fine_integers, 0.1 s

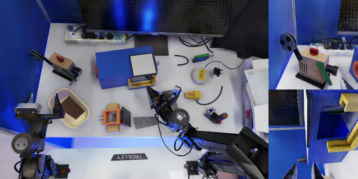R 291 -83 134, 85 52 -11, -9 -7 -99, 20. L 254 306 172, 100 -2 -1, -2 -100 0, 88. Camera 7 -2 856, 37 -3 -93, -2 -100 3
29079,-8336,13413,-15292,8382,-7745,2021,25392,30553,17185,22184,-133,22031,8780

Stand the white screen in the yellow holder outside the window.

29572,-8055,13377,-14691,7959,-7753,2638,25391,30554,17205,22179,-136,22038,8780
